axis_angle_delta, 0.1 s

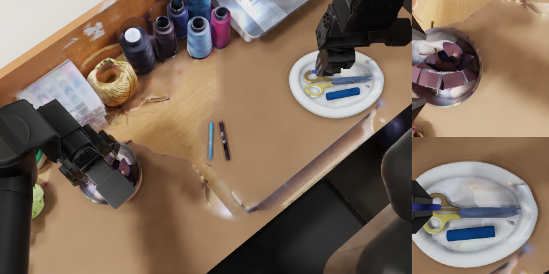R 301 -248 70, 0 0 -100, -82 57 0, 9. L 422 258 126, 0 0 -100, -9 100 0, 69. Camera 152 205 965, 21 -17 -96, -63 -78 0

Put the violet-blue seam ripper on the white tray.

right position: 0.6 -3.3 -0.3; rotation: 0.00 0.02 1.00 5.4; gripper: 0.0
left position: -0.2 0.3 0.3; rotation: 0.05 -0.36 -0.93 0.1; gripper: 6.9
